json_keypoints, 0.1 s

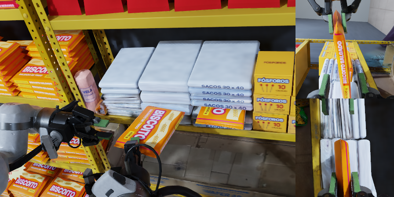R 290 111 413, 95 28 -15, 16 -2 99, 23. L 353 226 399, -10 -99 -1, -12 2 -99, 42. Camera -251 -203 1042, 72 33 -62, 25 -95 -20
{"right": {"points": [175.7, 77.7, 431.0, 286.1, 111.7, 392.1, 293.0, 110.8, 434.8]}, "left": {"points": [364.5, 345.3, 401.0, 349.0, 226.7, 368.8, 356.2, 225.2, 430.1]}}

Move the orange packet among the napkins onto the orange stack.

{"right": {"points": [166.2, 78.7, 426.4, 279.3, 111.7, 401.7, 282.0, 111.3, 421.9]}, "left": {"points": [366.4, 338.2, 400.6, 349.4, 219.5, 369.4, 356.0, 218.4, 430.5]}}
